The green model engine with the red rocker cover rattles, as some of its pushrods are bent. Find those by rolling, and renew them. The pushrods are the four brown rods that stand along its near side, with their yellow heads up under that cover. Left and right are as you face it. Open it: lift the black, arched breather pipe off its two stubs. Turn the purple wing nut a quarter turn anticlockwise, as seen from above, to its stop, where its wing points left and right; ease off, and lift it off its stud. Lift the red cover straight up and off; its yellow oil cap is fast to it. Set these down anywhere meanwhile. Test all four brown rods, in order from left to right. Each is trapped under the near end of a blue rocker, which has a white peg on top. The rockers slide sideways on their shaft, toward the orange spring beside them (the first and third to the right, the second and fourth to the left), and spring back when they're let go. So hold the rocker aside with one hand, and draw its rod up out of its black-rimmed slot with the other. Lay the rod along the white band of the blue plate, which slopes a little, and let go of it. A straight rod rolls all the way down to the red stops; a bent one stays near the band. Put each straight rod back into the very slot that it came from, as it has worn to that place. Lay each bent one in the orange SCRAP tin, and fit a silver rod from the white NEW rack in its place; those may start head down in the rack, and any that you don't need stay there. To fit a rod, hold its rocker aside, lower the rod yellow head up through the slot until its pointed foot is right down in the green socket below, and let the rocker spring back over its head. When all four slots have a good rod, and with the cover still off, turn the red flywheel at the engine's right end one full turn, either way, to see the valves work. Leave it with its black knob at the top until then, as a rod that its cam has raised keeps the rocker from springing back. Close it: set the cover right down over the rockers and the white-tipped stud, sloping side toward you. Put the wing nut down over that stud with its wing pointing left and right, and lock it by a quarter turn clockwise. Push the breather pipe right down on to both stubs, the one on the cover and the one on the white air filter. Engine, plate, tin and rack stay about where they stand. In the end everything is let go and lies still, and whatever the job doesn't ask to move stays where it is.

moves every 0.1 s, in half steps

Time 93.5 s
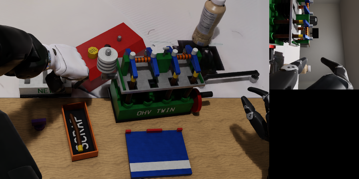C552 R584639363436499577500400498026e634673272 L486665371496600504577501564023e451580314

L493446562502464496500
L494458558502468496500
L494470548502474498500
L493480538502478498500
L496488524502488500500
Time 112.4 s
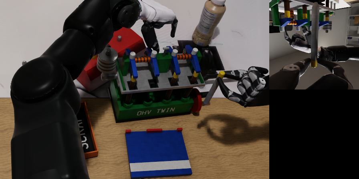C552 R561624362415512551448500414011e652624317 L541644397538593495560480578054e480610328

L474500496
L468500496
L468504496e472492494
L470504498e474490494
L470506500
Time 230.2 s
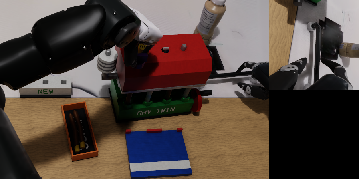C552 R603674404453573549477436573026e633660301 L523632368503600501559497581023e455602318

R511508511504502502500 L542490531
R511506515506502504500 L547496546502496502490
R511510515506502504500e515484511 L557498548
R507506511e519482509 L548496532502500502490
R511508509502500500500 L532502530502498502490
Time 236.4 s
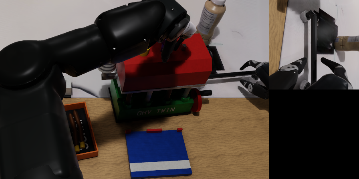C552 R607677409450566556483429568026e638654306 L541635379499600502555499584040e475601327

L487498487
L486498497
L488498505
L504498502
L520498496
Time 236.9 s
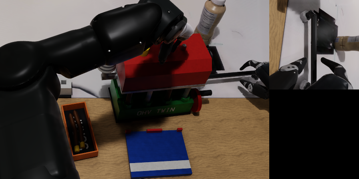C552 R607677409450566556483429568026e638654306 L539635377499600502554499584040e473601327

L516478499
L508460501e510484505
L483460507e492484497
L471474514
L463486513
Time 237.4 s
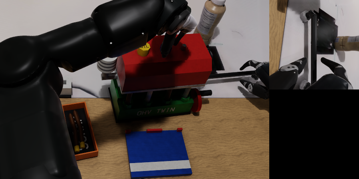C552 R607677409450566556483429568026e638654306 L538630377498600503555499584040e473599327

L469490512
L475492508
L479492508
L481492507
L483494507
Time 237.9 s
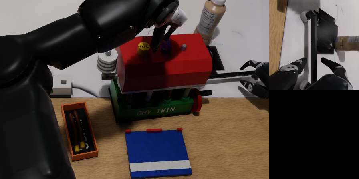C552 R607677409450566556483429568026e638654306 L533628378498600502555499584040e470598326

L483494507e484484495
L483494507e484484495
L483494509
L494494506
hold
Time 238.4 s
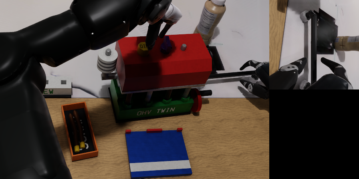C552 R607677409450566556483429568026e638654306 L531628379499600502554499584040e468596325

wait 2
R488510505
R477518512
R471522516
R469518518
R475512514
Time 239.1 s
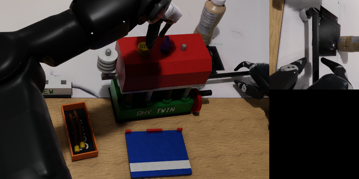C552 R605681412451566557483429569026e634654309 L531627379499600503554498584040e468596325

R479506510
R485504507e497486516
R490502505e501486514
R496500504500498498472
R504496504502500500472
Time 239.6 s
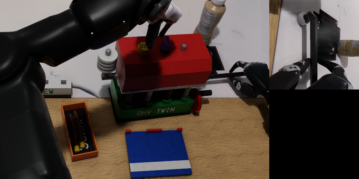C552 R601682413449565556483429568011e632652312 L531627379499600503554498584040e468596325

R500498502500500500492
R498498500500500500492
R498498500500500500492
R502492500
R506486500
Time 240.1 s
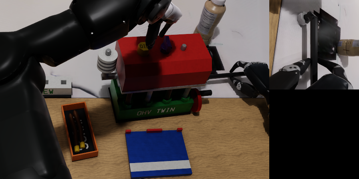C552 R602682414450566556483429568012e632652312 L531627379499600503554498584040e468596325

R506470500
R506460500
R504472500
R506488500e514490501
Re510492501
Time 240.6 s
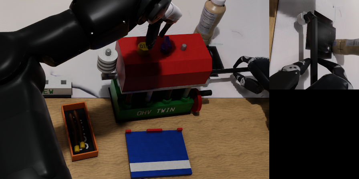C552 R602677413450566556483430569012e635651311 L531627379499600503554498584040e468596325

hold
R500492502
R500494502
hold
hold
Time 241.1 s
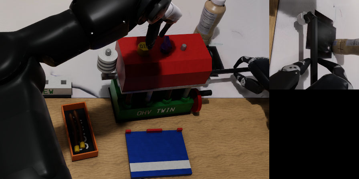C552 R602677414450566556483429569012e637650310 L531627379499600503554498584040e467596325

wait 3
R502478478502498500492 L489502491500502500507
R501456458 L477502484500502498507
R506448446504496498492 L471502480500502498505
R511474459 L479506484
R509476457500498498492 L479504484
